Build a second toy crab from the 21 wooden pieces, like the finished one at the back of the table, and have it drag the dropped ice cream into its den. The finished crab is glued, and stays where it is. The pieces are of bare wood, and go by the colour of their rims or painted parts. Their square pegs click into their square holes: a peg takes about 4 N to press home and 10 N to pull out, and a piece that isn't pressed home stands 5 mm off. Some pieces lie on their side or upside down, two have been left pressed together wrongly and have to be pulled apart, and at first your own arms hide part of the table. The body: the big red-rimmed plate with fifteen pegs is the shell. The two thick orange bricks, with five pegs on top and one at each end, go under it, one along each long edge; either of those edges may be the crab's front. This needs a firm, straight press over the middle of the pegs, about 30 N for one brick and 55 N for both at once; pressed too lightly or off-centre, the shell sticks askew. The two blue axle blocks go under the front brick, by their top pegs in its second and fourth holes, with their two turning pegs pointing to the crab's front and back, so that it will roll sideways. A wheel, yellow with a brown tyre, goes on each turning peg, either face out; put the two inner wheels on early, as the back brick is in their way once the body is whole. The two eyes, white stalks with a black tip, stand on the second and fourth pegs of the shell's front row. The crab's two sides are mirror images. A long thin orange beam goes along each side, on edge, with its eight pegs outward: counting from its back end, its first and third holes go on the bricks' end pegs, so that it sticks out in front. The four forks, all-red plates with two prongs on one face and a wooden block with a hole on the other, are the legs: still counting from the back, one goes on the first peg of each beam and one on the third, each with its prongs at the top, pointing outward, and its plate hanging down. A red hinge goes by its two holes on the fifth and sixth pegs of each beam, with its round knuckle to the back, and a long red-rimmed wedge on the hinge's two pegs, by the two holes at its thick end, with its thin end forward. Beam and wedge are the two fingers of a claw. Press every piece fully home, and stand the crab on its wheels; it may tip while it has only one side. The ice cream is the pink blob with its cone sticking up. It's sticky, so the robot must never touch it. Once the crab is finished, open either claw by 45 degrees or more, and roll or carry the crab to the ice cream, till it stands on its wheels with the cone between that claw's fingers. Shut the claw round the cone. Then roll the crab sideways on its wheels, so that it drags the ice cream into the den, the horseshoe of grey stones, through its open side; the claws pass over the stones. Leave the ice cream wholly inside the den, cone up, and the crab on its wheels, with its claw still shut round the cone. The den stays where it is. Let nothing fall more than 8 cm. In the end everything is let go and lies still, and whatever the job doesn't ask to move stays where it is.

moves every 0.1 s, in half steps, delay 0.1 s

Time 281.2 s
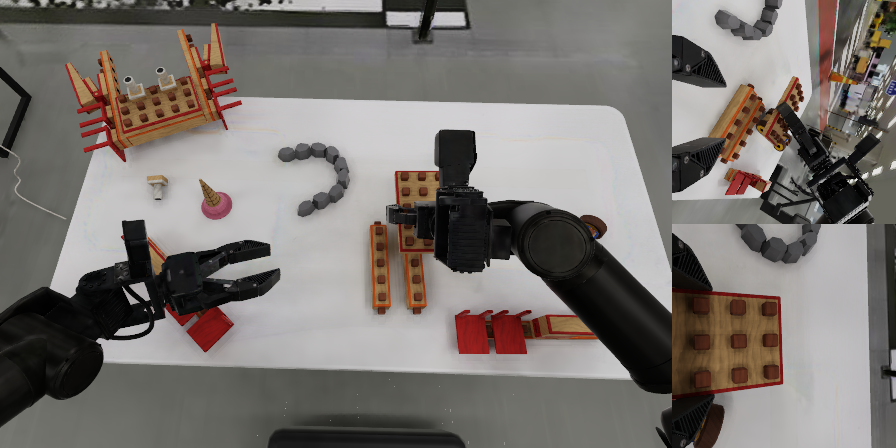C567 R539667329501586551600500500095e600613242 L476657302592524531538466414051e398587220

R460492449
R447494437
R461496455
R463496455
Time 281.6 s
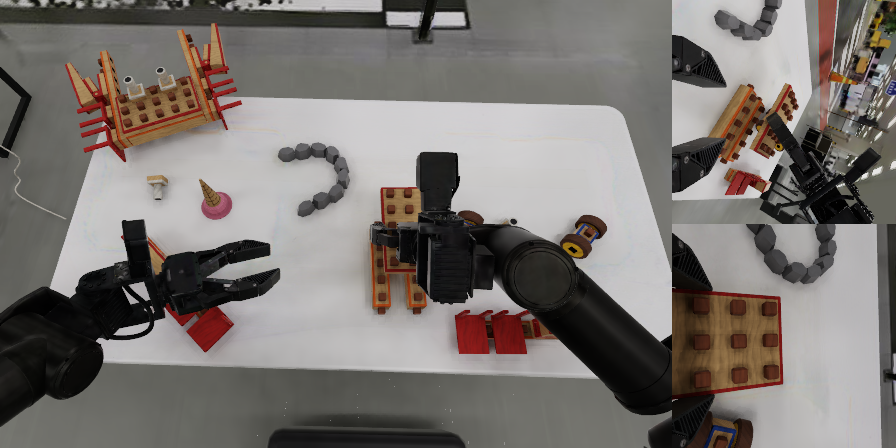C567 R532666319500586551600500500095e597617238 L476657302592524531538466414051e398587220

R462492449
R449494437e491510489
R465496457e500502498
R467494458
